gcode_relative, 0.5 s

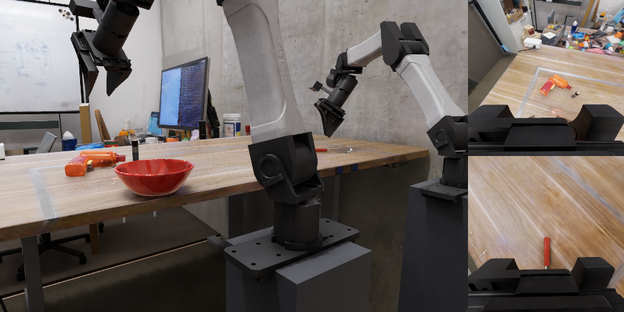R 462 -375 69, 33 41 -85, 78 -63 0, 40. L 484 375 211, 74 19 -65, 26 -97 0, 45. Camera -309 571 202, 80 -57 -18, -58 -82 0

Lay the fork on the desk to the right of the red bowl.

T1 G91 G1 X-0.7 Y1.3 Z-2.6 A0.1 B0.2 C0.0 S41.7
T2 G91 G1 X0.0 Y0.0 Z0.0 A0.0 B0.0 C0.0 S46.3
